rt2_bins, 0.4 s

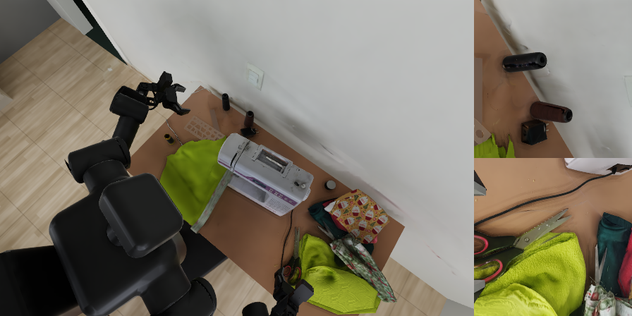R 276 -420 118, 55 17 -82, 28 -96 -1, 76. L 352 431 196, 75 -30 -59, -35 -93 2, 107. Camera 216 -133 1080, 17 23 -96, 82 -57 0

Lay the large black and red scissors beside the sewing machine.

0 108 129 107 121 147 121 102 128 128 128 128 128 128 0
